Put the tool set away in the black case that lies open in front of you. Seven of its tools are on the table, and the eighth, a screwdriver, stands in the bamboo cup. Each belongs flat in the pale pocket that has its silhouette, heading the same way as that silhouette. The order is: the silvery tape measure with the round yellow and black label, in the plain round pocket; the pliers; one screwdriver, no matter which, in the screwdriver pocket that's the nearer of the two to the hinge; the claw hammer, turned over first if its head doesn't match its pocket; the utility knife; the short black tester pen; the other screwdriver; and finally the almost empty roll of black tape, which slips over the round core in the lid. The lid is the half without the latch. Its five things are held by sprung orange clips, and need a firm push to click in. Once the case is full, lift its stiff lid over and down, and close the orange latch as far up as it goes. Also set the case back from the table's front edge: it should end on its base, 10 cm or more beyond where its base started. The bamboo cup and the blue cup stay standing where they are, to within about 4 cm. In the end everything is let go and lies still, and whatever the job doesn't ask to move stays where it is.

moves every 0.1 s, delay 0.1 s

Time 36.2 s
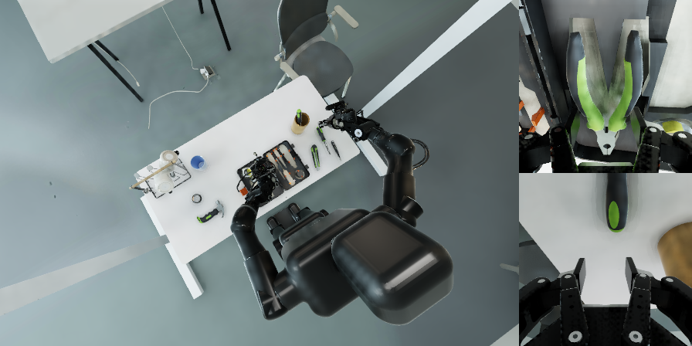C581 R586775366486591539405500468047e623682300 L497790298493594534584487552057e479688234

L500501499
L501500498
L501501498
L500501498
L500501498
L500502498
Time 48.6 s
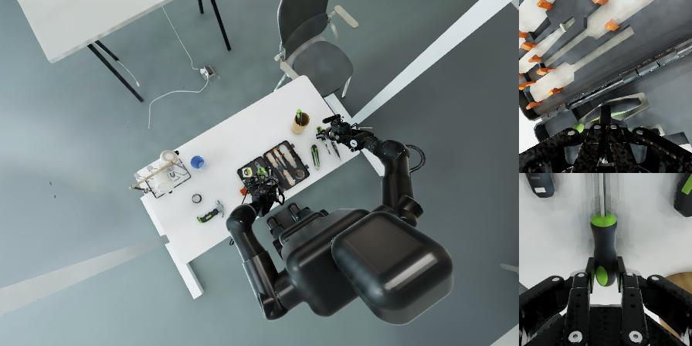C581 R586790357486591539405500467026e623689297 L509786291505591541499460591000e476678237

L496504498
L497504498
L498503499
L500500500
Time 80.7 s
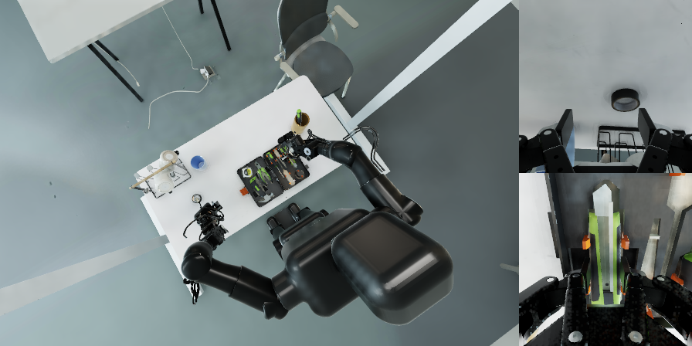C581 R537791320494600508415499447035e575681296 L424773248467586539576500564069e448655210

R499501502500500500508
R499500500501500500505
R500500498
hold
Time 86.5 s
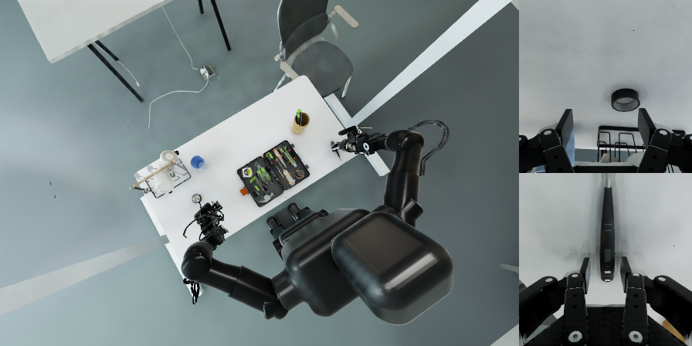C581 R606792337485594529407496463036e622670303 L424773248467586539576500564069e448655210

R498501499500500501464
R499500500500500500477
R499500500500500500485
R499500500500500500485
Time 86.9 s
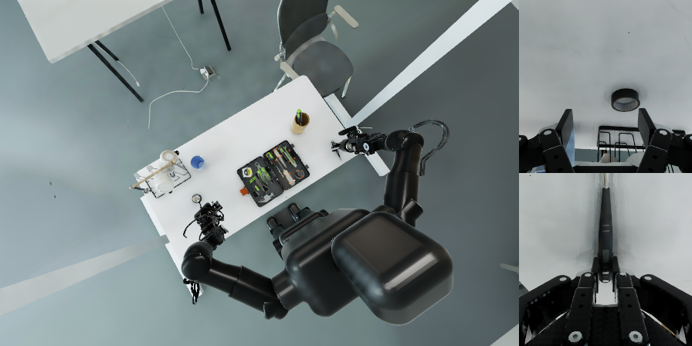C581 R606792336484594529407496463016e622670303 L424773248467586539576500564069e448655210

R499500500500500500485
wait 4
R500490500
R500480500
R494473500
R487470499
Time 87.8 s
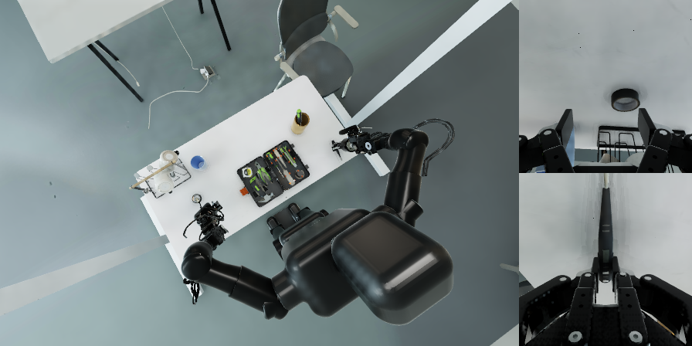C581 R604786336485595529407496463016e623665303 L424773248467586539576500564069e448655210

R476475498499498500490
R470481497
R469486496500497500490
R468491495499497500490
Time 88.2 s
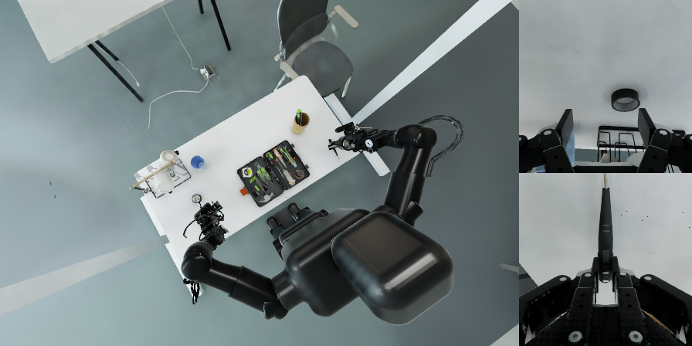C581 R594778335484595528408496461016e621659303 L424773248467586539576500564069e448655210

R466494495499497500490
R463494494499497500490
R464496493498497500490
R463499494499497500490
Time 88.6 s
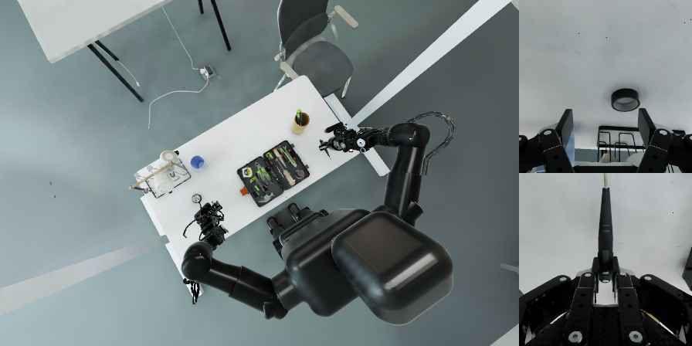C581 R580775332484596525409495458016e615658305 L424773248467586539576500564069e448655210

R463500496500497500490
R478500497
R478500497499498499490
R472501496499498499490
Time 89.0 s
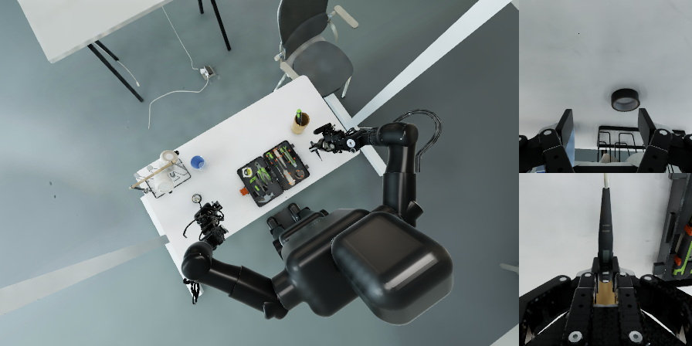C581 R569776331484596523410496456016e607659306 L424773248467586539576500564069e448655210

R461500495499497500490e479509500
R479501497e488506500
R479502496500498500490
R472502496499498500490
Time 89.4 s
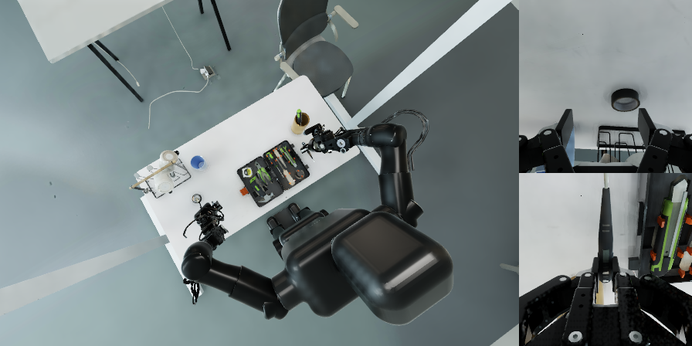C581 R558775330484596523411496454016e600662306 L424773248467586539576500564069e448655210

R463501493499497500490
R479501497
R478501496
R471501497499499499490
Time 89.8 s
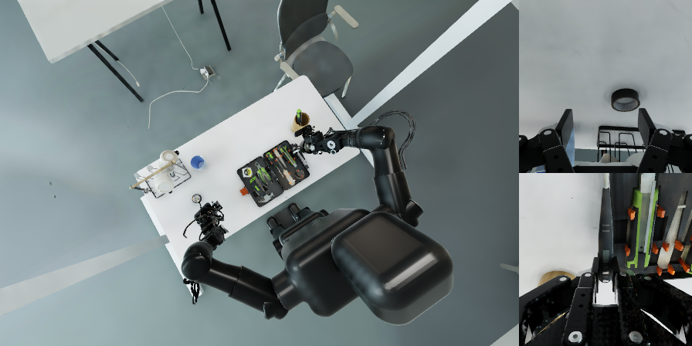C581 R546776328484596521412496452016e591664305 L424773248467586539576500564069e448655210

R463501493498497500490
R464504494499497500490
R466506494e469510488
R469506494499498500490e471510487
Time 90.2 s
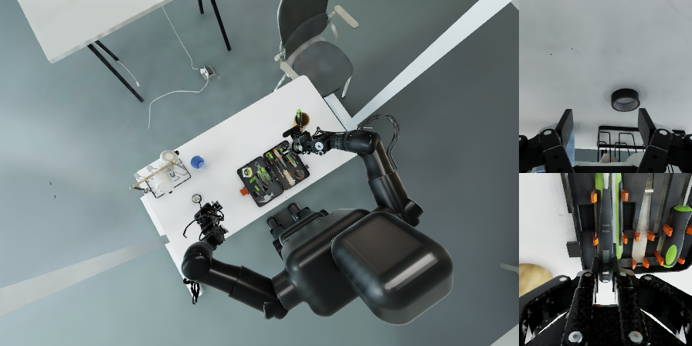C581 R532777326483597519413494450016e582668302 L424773248467586539576500564069e448655210

R481503497
R487506498
R489510498500499499490
R488510497
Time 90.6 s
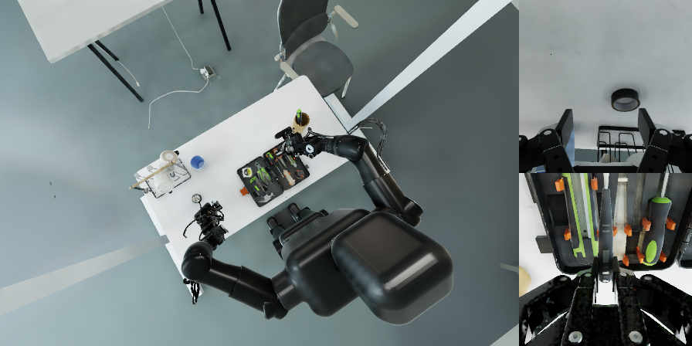C581 R525779325483597518415495448016e575672298 L424773248467586539576500564069e448655210

R489508497
R492506498
R495506498
R497507499
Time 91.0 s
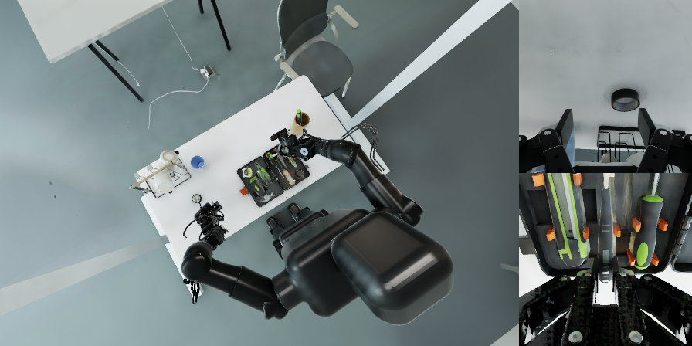C581 R521781325483597518415495448016e571676296 L424773248467586539576500564069e448655210

R498508499
R498508500
R499508500
R500505500
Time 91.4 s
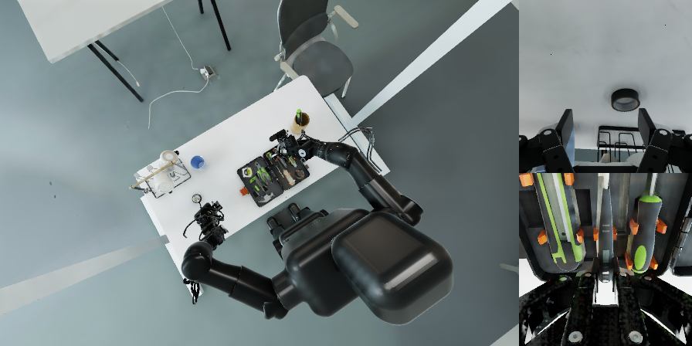C581 R520784325483597518415494448016e570678294 L424773248467586539576500564069e448655210

R501502500
hold
hold
R501504500500499500490
R501507500
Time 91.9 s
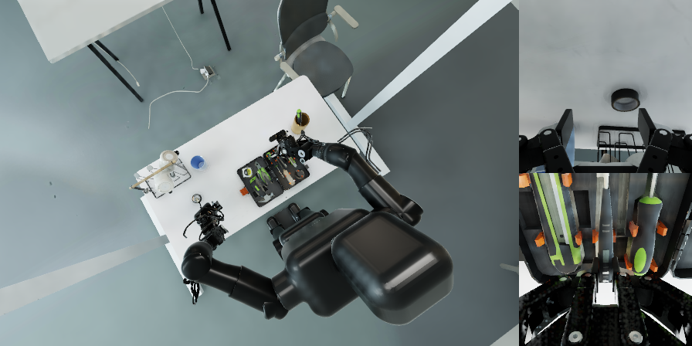C581 R520785325482597518415494447016e570680294 L424773248467586539576500564069e448655210

R501506499
R501505500
R501506500
R501507500
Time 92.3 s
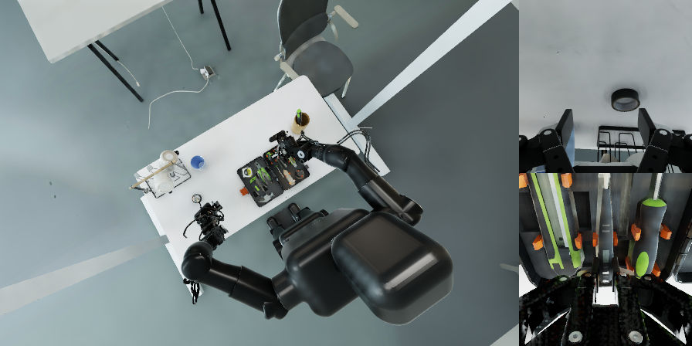C581 R520787325482597518415494447016e569682293 L424773248467586539576500564069e448655210

R501507499
R500506500
R500504500
R500502502
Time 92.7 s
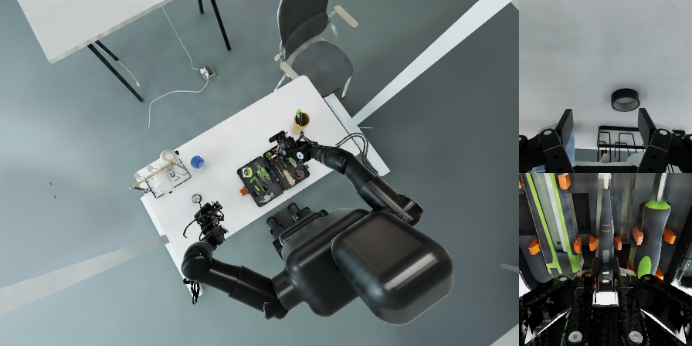C581 R520789325483597518415494447016e569684291 L424773248467586539576500564069e448655210

R499501503
R500502502503500502490e508502505
R500502500506500504490e513498510
R502502500504501504490
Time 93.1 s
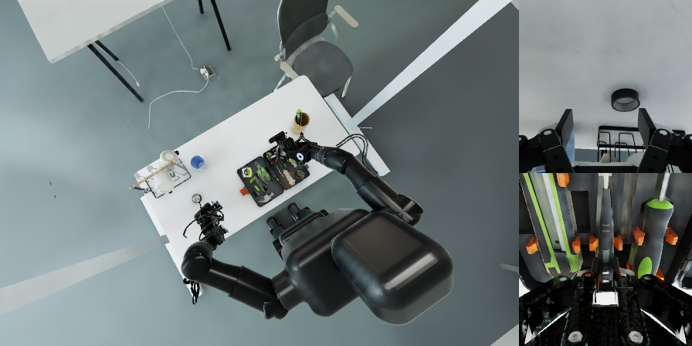C581 R519790325480595522416494447016e570685292 L424773248467586539576500564069e448655210

R503502500503500502490
R501502500
R501502500
R501503500
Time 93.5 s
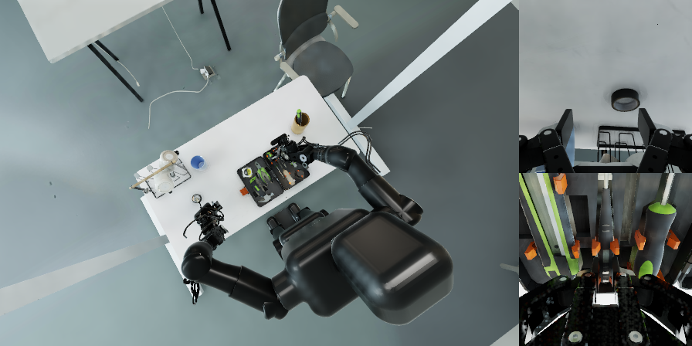C581 R519790325478594524416494446016e572684293 L424773248467586539576500564069e448655210

R501504500
R500500500
hold
hold
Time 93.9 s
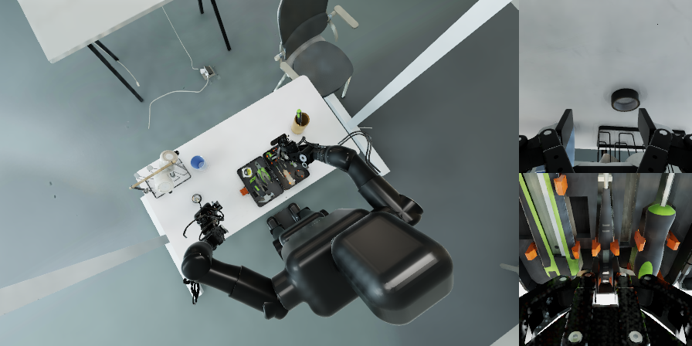C581 R519790325478594524416494446016e572684293 L424773248467586539576500564069e448655210

hold
hold
R500500500500500500514 L492501504
R500500500500500500510 L484503509
R500500500500500500507 L478505513
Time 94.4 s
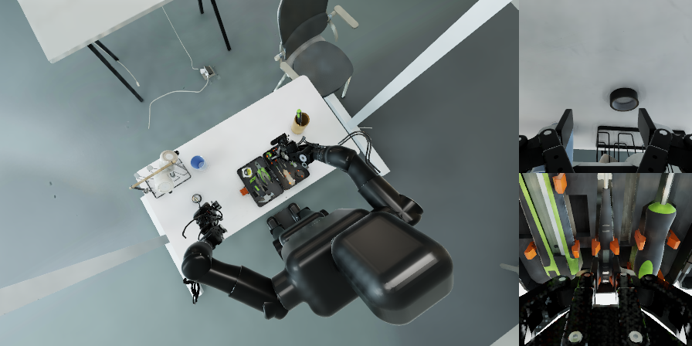C581 R519790325478594524416494446024e572684294 L421773250467586539576500565069e448657210

L476507513
R500490500 L474508513
R500481500 L474508514
R501474505500504502531 L475509514
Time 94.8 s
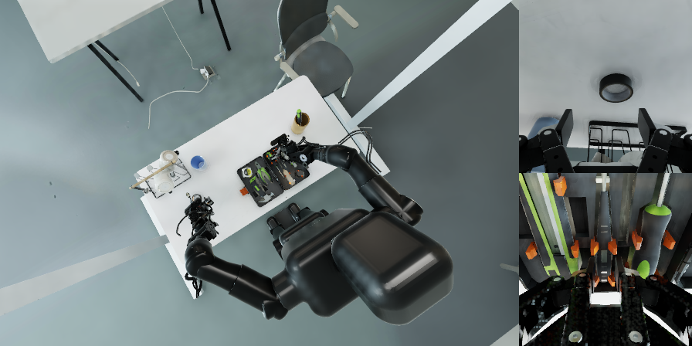C581 R519787324478595524416494446024e574681295 L410776255467586539576500565069e448662211

R503474507500507504531 L476510514
R506478509500511506521 L484515509
R508482509499515507505 L492519505
R510486509498517507500 L498523502
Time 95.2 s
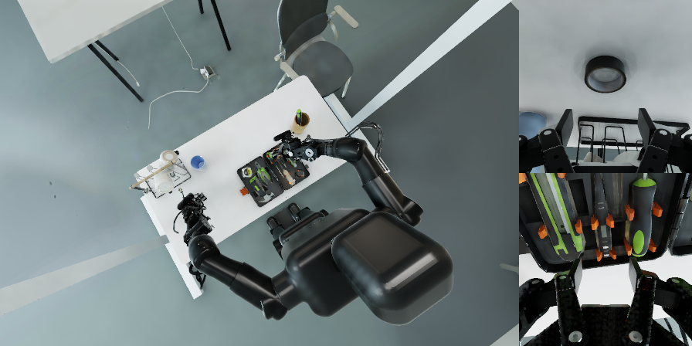C581 R521778327474593527409487460055e579675300 L402781260466585540576500565069e449671212

R509488510498517508500 L500522502
R510488510498517509500 L502521500
R511489510498517509500 L503519499
R511489510498517509500e516490506 L503515500
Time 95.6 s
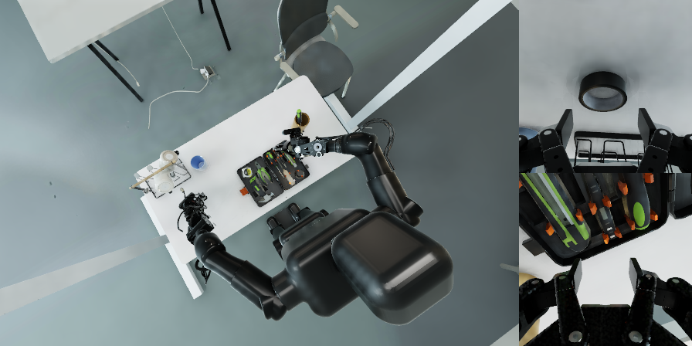C581 R524773330470590532405474484055e587672303 L401788260466585539576500565069e451680213

R510489509497516510500e515490505 L503512500
R509488510498515510500 L502507501
R510488511497516510500 L502503500
R510490509496516510500 L502501501501500500462
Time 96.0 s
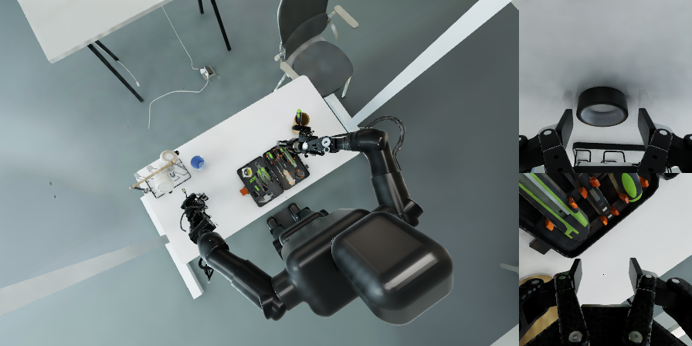C581 R527768334464586536409459507055e595670305 L402791260466586539576501565069e453684212

R510489509496517510500 L502500501501500500462
R511490508496516510500 L501500501500500500474
R511489509496515510500 L499498500500500500481e499498499
R511490509496516510500 L501499500500500500481
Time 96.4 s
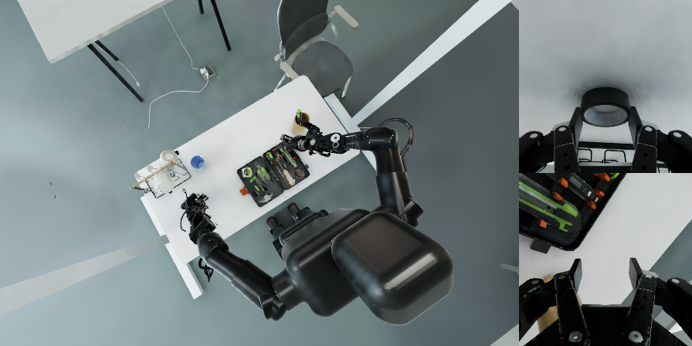C581 R530764337460582540421447530055e603671306 L402791260466585540577500564051e452683212

R510489509496516511500 L500498500500500500481
R511490508495515511500 L499498502
R511490509494515511500 L499499502
R511490509494515512500
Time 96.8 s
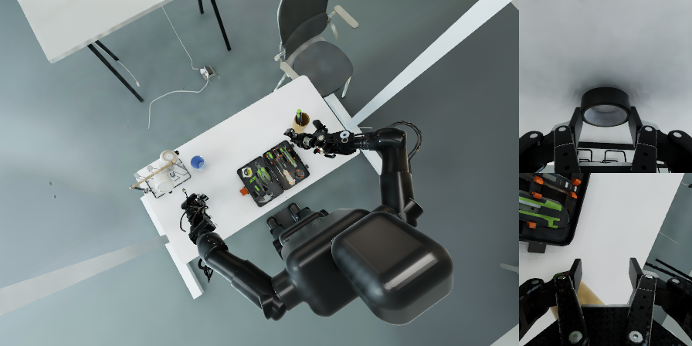C581 R532759341456578544440438550055e612672305 L402790260466585540576500565051e452683212

R511490509495514512500
R512491509495514511500
R511491509494514511500
R511491509494514512500
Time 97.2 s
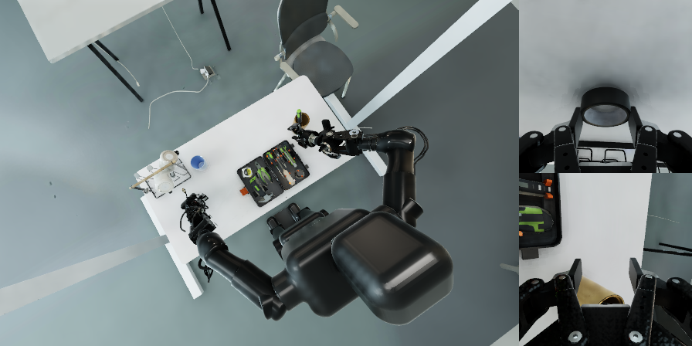C581 R536754344451573548463433565055e620674303 L402791260466585540576500564051e452683212

R512491508494513512500
R514494507493513512500e517500494
R515495509493513512500
R517496510494512512500
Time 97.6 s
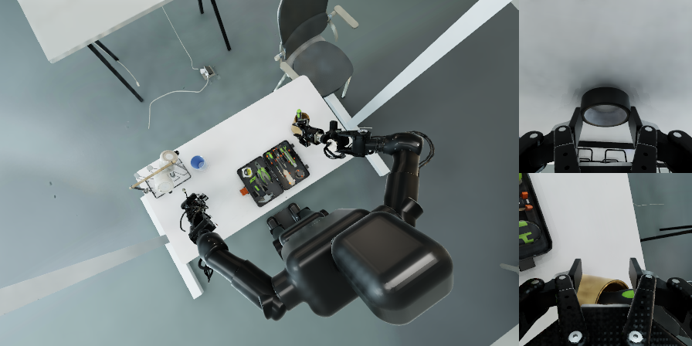C581 R540751348448568551489436576055e627675300 L402791260466585540577500564051e452683212

R518497509493512513500
R519499508492512513500
R519499509493512512500
R520499510493512512500
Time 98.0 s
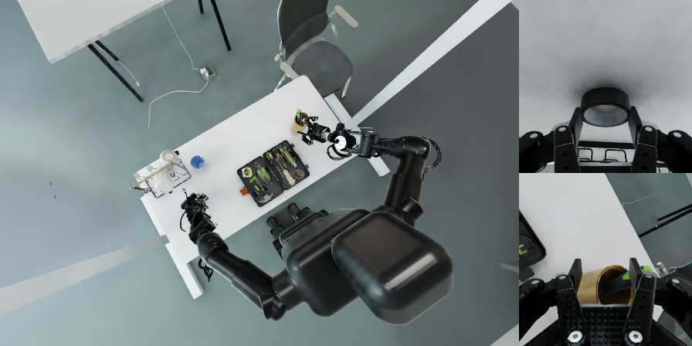C581 R546749351443563553515444582055e633677297 L402791260466585540577500564051e452683212

R519498509492512513500
R519498510492512513500
R519499510493511513500
R519499510492511513500
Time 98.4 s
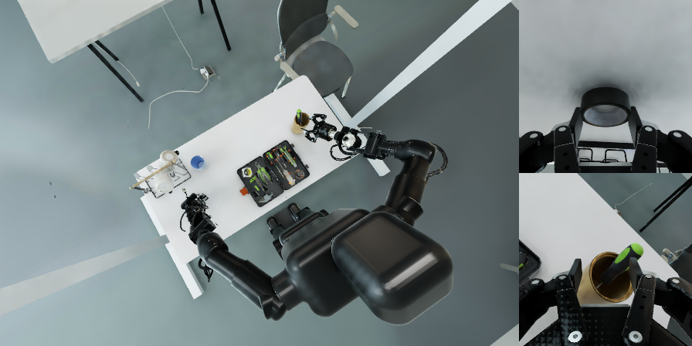C581 R552748355440557556539459583055e638678294 L402791260466585540577500564051e452683212

R519499509492511513500
R515499510492510513500
R512502510491509513500
R504504511493508512500
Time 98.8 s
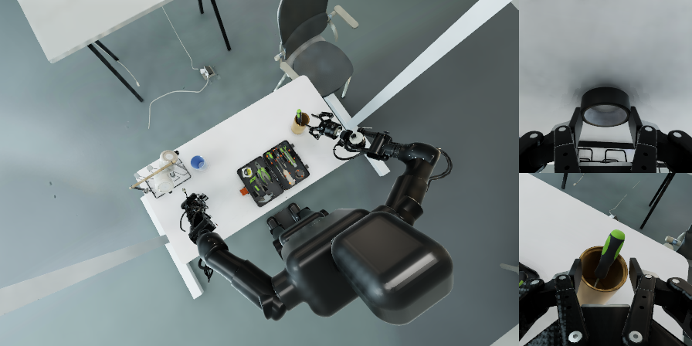C581 R558747359437551559558480579055e641680291 L402791260466585540577500564051e452683212

R498506510494506510500
R494505507494505509500
R497503504497503505500
R496503502498501503500
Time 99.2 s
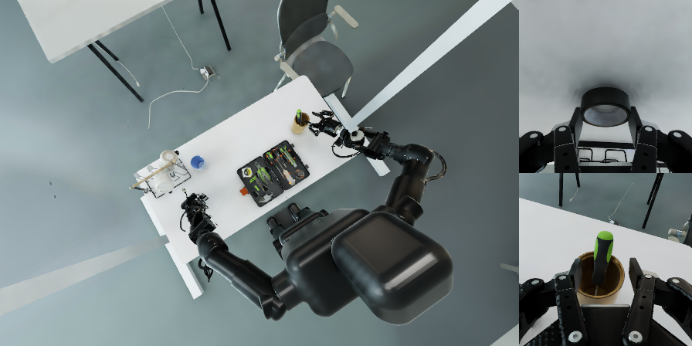C581 R557749362436548560565492576055e639683291 L402791260466585540577500564051e452683212

R495503503498502503500
R494502504498502504500
R494502504498502505500
R495502504498502504500
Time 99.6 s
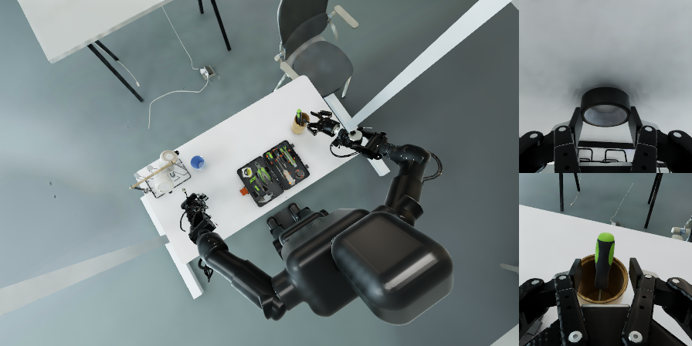C581 R556750364435546561567498574055e638686291 L402791260466585540577500564051e452683212

R497502501
hold
hold
hold
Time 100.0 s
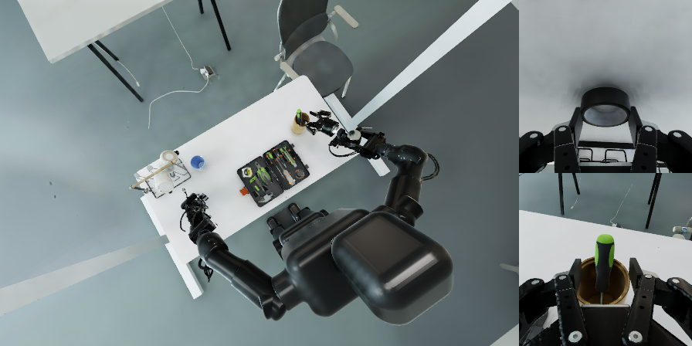C581 R555751364435546561568500573055e636687292 L402791260466585540577500564051e452683212

R495503505
R490506509
R486507510
R487507508
R489506507
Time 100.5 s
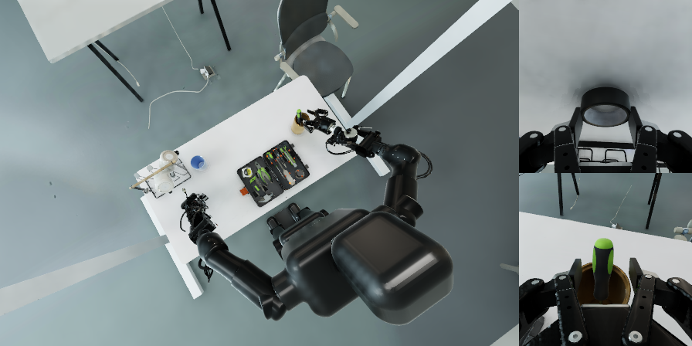C581 R551753368435546561568500573055e632690293 L402791260466585540577500564051e452683212

R491504505
R495502503
R496502502
R496503503
